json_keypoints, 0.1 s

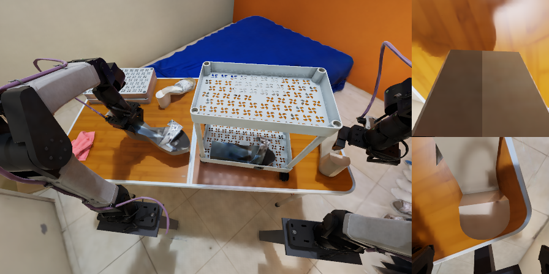R 232 -390 135, 5 -6 -100, -36 -93 4, 89. L 279 332 119, -7 -16 -99, 97 -25 -2, 44. Camera -28 11 620, 50 10 -86, 11 -99 -5
{"right": {"points": [225.5, -383.3, 254.7, 251.7, -339.8, 133.2, 212.2, -440.9, 137.0]}, "left": {"points": [286.8, 350.6, 237.4, 309.5, 323.5, 118.4, 248.1, 339.6, 120.0]}}

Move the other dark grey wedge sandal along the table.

{"right": {"points": [225.5, -383.3, 254.5, 251.7, -339.3, 132.9, 211.8, -441.3, 136.8]}, "left": {"points": [274.2, 354.4, 242.6, 284.9, 332.5, 124.6, 264.9, 332.2, 124.6]}}
